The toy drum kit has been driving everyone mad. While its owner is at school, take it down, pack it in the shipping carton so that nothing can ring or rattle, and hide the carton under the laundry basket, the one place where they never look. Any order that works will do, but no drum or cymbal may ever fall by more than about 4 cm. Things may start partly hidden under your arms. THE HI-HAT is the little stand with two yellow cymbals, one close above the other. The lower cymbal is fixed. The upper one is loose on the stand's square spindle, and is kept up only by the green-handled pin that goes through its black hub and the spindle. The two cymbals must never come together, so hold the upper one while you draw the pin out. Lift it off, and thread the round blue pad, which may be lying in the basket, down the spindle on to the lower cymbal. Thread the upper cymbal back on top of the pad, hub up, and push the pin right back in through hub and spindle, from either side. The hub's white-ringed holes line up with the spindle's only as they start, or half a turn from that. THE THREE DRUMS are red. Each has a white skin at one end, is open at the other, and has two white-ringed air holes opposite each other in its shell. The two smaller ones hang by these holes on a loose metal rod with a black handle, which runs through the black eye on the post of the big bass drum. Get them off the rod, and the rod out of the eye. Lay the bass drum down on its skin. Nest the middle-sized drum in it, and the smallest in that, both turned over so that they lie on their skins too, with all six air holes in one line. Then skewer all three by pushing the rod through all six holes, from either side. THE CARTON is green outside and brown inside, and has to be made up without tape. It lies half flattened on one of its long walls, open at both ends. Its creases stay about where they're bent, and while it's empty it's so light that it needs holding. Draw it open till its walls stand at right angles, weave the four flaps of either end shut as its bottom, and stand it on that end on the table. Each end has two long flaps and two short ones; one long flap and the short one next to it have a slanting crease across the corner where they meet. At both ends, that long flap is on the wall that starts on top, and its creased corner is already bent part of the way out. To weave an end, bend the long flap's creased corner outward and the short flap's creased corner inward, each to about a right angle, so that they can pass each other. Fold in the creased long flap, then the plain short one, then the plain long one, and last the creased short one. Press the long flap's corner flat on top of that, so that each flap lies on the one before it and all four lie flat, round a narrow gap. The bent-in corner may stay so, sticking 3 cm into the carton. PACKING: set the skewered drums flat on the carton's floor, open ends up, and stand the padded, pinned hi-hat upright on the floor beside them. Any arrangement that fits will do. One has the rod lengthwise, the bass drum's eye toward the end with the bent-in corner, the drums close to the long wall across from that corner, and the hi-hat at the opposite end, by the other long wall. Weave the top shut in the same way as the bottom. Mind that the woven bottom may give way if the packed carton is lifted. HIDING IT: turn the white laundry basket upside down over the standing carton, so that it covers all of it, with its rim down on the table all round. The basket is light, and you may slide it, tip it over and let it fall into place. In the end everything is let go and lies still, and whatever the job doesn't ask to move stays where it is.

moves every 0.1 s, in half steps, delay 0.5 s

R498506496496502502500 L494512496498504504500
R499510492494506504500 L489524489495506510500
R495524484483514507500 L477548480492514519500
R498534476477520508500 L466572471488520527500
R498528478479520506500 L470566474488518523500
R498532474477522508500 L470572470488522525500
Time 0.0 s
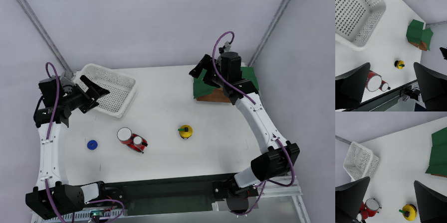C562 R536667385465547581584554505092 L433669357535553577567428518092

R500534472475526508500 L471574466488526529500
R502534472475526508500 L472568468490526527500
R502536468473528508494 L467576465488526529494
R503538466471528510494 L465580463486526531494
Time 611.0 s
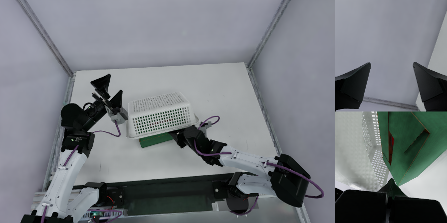C562 R505711334454552572519585450000 L454646357566490575530594487089

R508538481515506515500 L487494513
R507524486513506517500 L487492513
R511530485507504515500 L487492513
R509518489503502516500 L487492513
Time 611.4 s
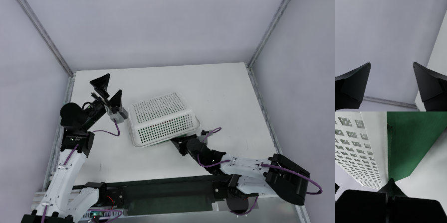C562 R507719328452547574518588456000 L454646357565490575531594486089

R505504492503502518500 L487492513
R513518483490496505500 L487492513
R516520477480490496500 L489494511
R523522466471482486500 L493498508
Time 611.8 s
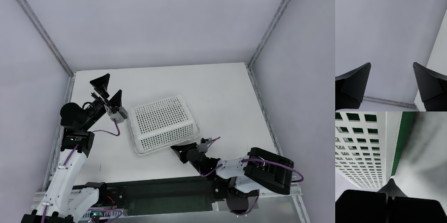C562 R508731323452546575521588458000 L453646357565490575531594486089

R527530458463478479500 L498502504
R525532460468482477500
R521538456470482476500
R526544454472482474500
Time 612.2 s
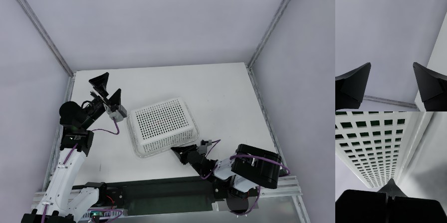C562 R508733322451545575518589459000 L452645358564490576531594486089

R527538458474484476500
R525526464477486480500
R518520469481488485500
R518520469481488485500
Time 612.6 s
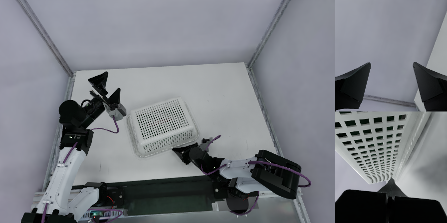C562 R510732320448553567524584451000 L452646359564491577532594485089

R520518469481488485500
R518514475485490489500
R514510479488492493500
R511512483492494495500
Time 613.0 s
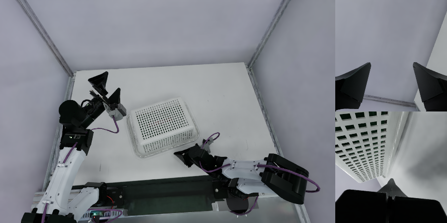C562 R512734316450564558534576445000 L452645359564491577532594485089

R509512487494496496500
R507508490
R507506490
R507506490
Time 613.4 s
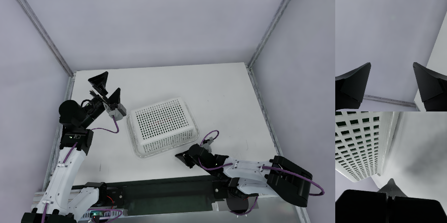C562 R513735313451570552540571442000 L452645359564491577532594485089

R505506490
R505504492
R505504492
R505504492
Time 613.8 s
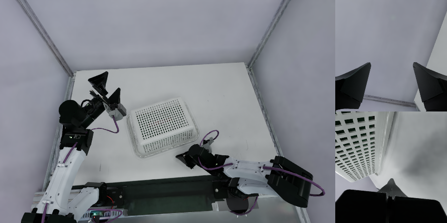C562 R514736313452571551542570442000 L452645359564491577532594485089

R505504492
R505504492
R505504492
R504502494
R504504496
R504506496
R504506496
R504506498
R504506498
R504506498
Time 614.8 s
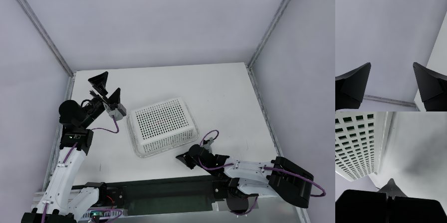C562 R514736312451572550543569442000 L452645359564491577532594485089

R504506498
R504506498
R504506498
R504506498
R504506498
R504506498
R504506496
R508490497
R512474495
R524448496500502498514
R532426500500504498508
R545420509502508494519
R559430513501512488509
R575454514499514482526
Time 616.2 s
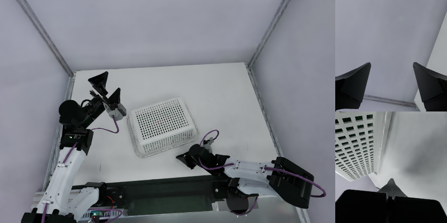C562 R515736312451572549543569441000 L452645359564491577532594485089

R583468514498516478518
R585470519500516476530
R581466518502516478518
R579460520504514480530
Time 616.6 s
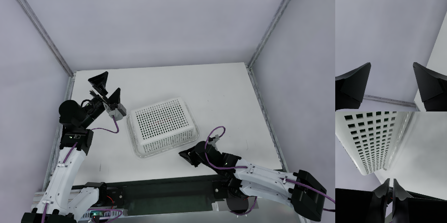C562 R519723313451569553538572442015 L452645359564491577532594485089

R579458520505516482518
R575458520503514482527
R567460515503512484515
R549466510503506486517
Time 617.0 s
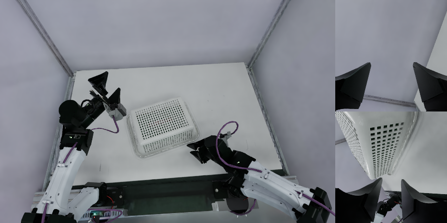C562 R530716317460571558537570439047 L452645359564491577532594485089

R536472505503504490507
R518480499500498494505
R508484499
R500484500
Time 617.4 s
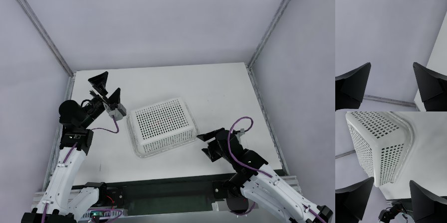C562 R542710322472571564535570438080 L452645359564491577532594485089

R496484500
R496482502
R496482504
R496482504
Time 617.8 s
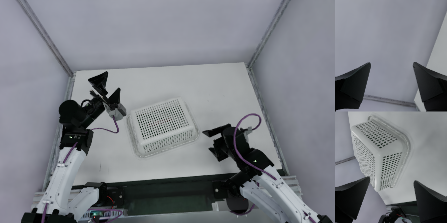C562 R548708323478572565536568437091 L452645359564491577532594485089

R496482504
R496482504
R498482504
R498482504
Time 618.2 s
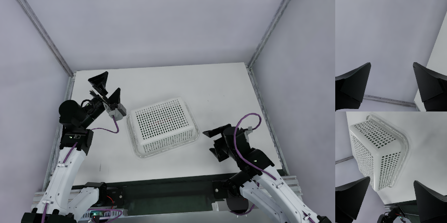C562 R548708322478573565537567436091 L452645359564491577532594485089

R498482504
R496482504
R496482504
R498484504
R498488502
R498488502
R498488502
R498488502
R498488504
R498488504
R498488504
R498492502
R498492502
R498492502
R498492502
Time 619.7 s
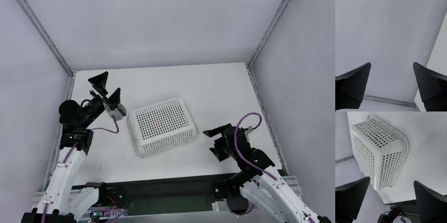C562 R548707322478573565537568437091 L452645359564491577532594485089

R498492502
R498494502
R498494502
hold
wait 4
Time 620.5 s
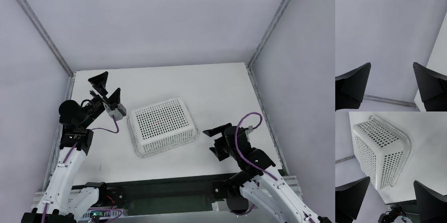C562 R548706323477572565537569437091 L452645359564491577532594485089

hold
hold
hold
hold
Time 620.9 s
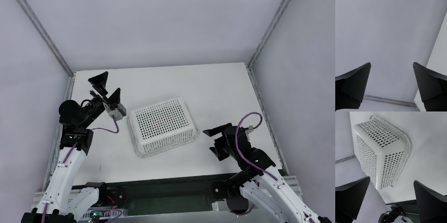C562 R548705323477572566537569438091 L452645359564491577532594485089

done
